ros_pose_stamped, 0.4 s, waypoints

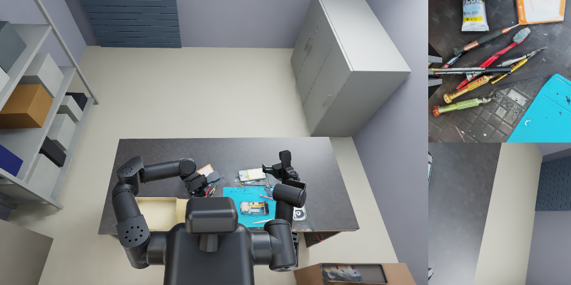R 464 -323 219, 79 23 -57, 29 -96 1, 107. L 312 65 85, 0 0 -100, -83 -56 0, 19. Camera -127 -1 1329, 54 -1 -84, 0 -100 2
right_pose: {position: {x: 0.4643, y: -0.3227, z: 0.2188}, orientation: {x: -0.876, y: -0.131, z: -0.461, w: 0.062}}
right_gripper: {position: 0.1066}
left_pose: {position: {x: 0.3119, y: 0.0647, z: 0.0850}, orientation: {x: 0.883, y: -0.469, z: -0.001, w: 0.000}}
left_gripper: {position: 0.0194}

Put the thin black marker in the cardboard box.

left_pose: {position: {x: 0.3186, y: 0.0530, z: 0.0443}, orientation: {x: 0.891, y: -0.455, z: 0.001, w: 0.001}}
left_gripper: {position: 0.0200}
